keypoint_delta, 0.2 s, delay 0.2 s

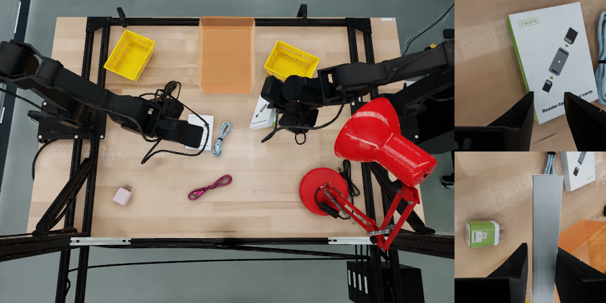R 134 812 316, -55 83 13, -78 -56 29, 16. L -125 893 260, 39 91 15, 89 -33 -32, 24. Camera 953, 1 97 22, 100 -1 0

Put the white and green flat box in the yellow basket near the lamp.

R495472532546504555578515578 L451491547470514472506500447
